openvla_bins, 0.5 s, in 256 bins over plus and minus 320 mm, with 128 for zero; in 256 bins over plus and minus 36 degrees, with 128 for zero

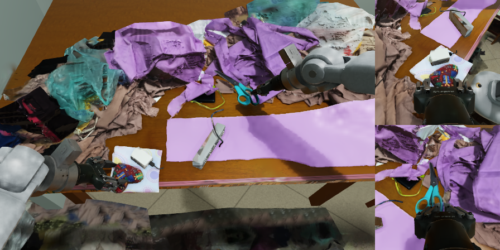R 244 -122 886, -32 8 94, 82 -47 32, 13. L -199 145 725, 45 17 88, 62 64 -45, 63. Camera 709, 0 -57 -82

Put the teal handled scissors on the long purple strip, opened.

129 127 124 128 128 128 0 128 128 128 127 128 129 56
